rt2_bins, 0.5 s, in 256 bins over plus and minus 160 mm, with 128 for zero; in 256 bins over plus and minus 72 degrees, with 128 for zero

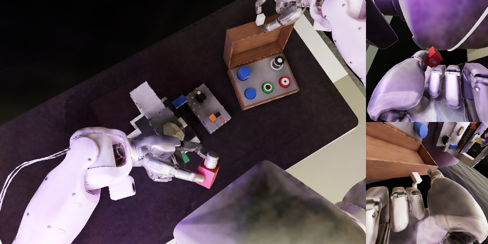R 508 -403 195, 7 50 -86, -85 48 21, 50, tips -61 -64 200, -56 -121 199, -28 -76 100, -9 -79 93, 10 -87 83. L 241 -5 349, -92 -38 0, 24 -57 -78, 34, tips -51 75 197, -50 119 198, -23 75 103, -3 77 97, 16 85 87. Camera 247 38 952, 17 -11 -98, -54 -84 0

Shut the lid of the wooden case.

0 114 136 127 127 125 128 113 128 128 128 128 128 128 128 128 128 128 128 128 128 128 128 128 128 128 128 128 128 203 128 128 128 128 128 128 128 128 128 128 128 128 128 128 128
